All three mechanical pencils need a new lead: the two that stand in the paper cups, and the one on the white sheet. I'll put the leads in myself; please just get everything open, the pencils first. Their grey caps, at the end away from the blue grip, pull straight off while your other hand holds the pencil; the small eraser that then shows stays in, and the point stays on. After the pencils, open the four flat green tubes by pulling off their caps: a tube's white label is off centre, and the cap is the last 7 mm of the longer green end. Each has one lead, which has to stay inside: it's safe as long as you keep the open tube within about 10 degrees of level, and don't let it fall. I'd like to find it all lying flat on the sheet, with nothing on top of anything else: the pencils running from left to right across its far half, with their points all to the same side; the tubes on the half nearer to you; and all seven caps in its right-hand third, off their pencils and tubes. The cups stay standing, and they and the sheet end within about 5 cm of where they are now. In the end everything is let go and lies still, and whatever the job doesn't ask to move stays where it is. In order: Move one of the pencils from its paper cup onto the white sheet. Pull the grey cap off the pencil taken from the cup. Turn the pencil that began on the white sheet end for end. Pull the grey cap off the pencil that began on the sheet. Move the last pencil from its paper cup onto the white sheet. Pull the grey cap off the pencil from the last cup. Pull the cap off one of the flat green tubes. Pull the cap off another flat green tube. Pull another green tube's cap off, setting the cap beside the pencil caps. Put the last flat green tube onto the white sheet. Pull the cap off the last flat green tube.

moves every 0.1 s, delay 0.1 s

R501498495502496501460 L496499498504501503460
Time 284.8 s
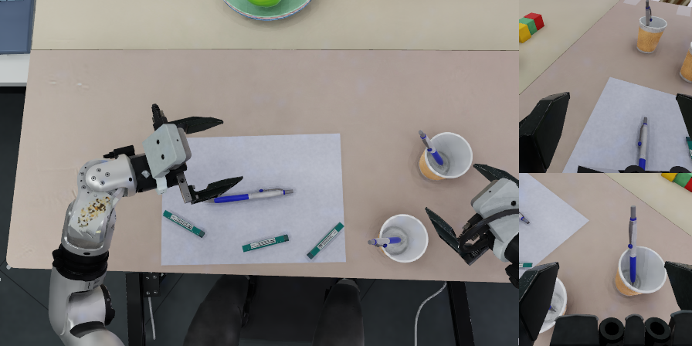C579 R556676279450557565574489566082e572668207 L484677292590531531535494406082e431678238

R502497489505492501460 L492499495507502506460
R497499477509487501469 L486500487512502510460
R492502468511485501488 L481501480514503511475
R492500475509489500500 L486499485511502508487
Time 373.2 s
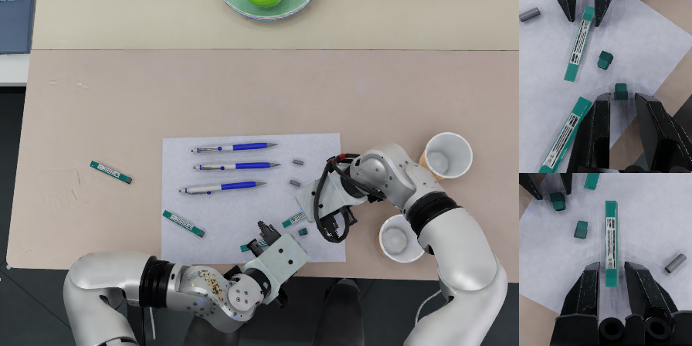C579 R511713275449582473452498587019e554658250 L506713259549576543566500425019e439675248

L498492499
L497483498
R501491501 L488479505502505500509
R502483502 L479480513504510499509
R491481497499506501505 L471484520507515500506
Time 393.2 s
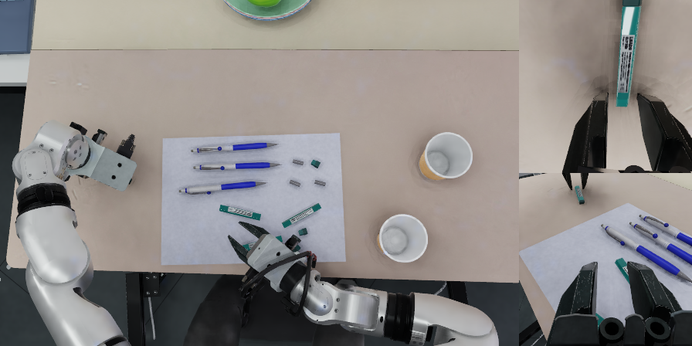C579 R482702267425531558561500579023e559680231 L423715294493600504460501408022e436658253

L500501499499501500478
L500501499500500500490
L500501499500500500492
L501501500500500500492
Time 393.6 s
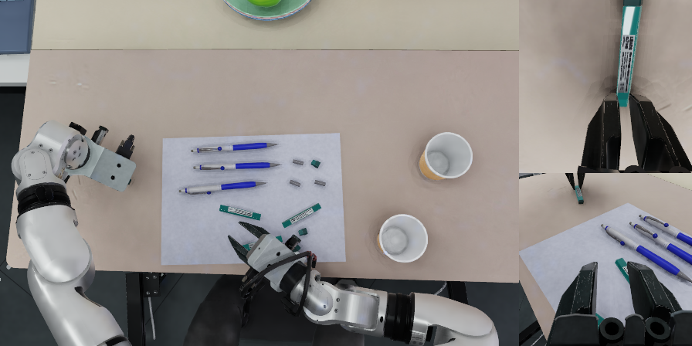C579 R482702267425531558561500579023e559680231 L423715294493600504460501408009e436658253

L500501500500500500492
hold
hold
L504496500
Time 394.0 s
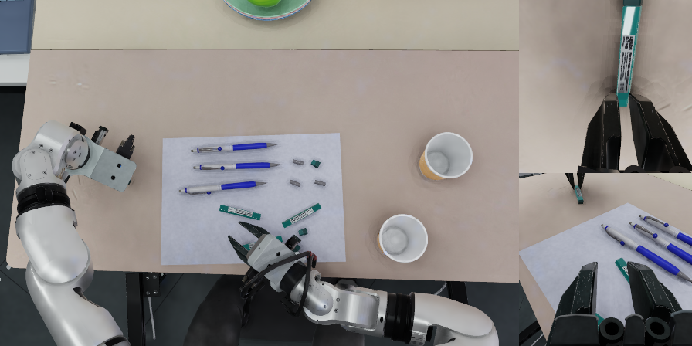C579 R482702267425531558561500579023e559680231 L423715294493600504460500408009e435657252

L507491501
L522487503500502499492
L534484506501503499492
L543482507501503498492
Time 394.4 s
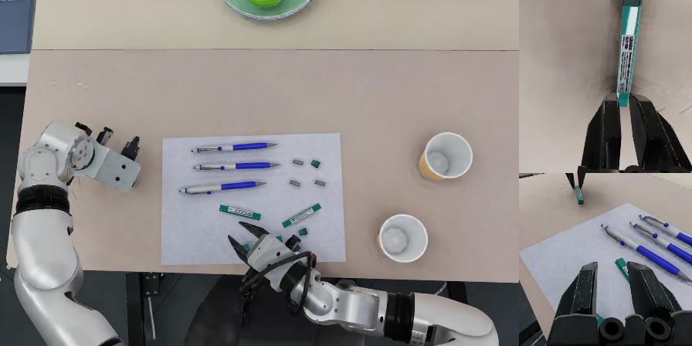C579 R482702267425531558561500579023e559680231 L426713293492600502459498409009e433655251

L532487506501502498492
L532488502502503497492
L535488498502504497492
L544486496502506497492
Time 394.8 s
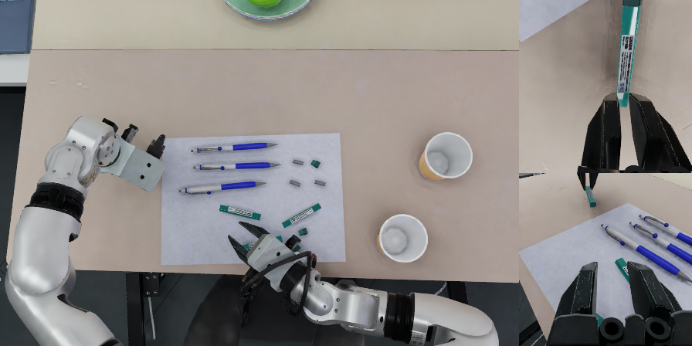C579 R482702267425531558561500579023e559680231 L438710292493600501455497411009e432652251

L533488499502504497492
L531489495502503497492
L534489490502504497492
L541487486501506497492
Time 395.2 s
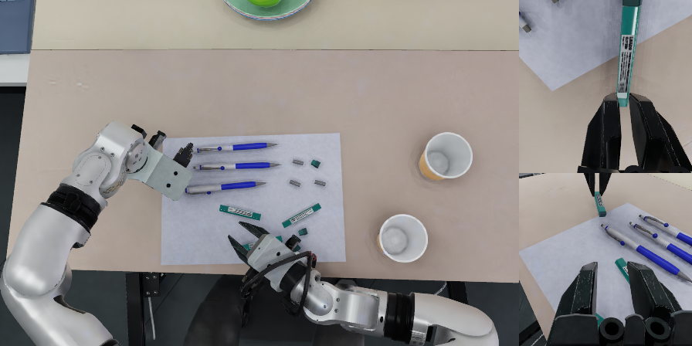C579 R482702267425531558561500579023e559680231 L449709289494600500450497413009e431650251

L530489491502504497492
L526491490502503497492
L526493489502504497492
L526492488502504497492
